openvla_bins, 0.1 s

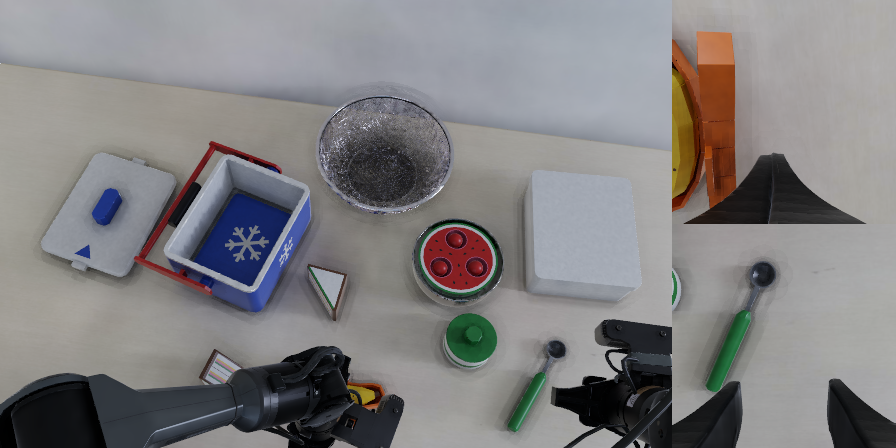R 326 211 810, 5 14 99, 99 15 -7, 46. L -22 267 873, 0 47 88, -37 82 -44, 0. Camera 963, 0 -46 -89

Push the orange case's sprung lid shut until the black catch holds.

128 128 128 128 128 128 116 130 126 132 128 128 128 0
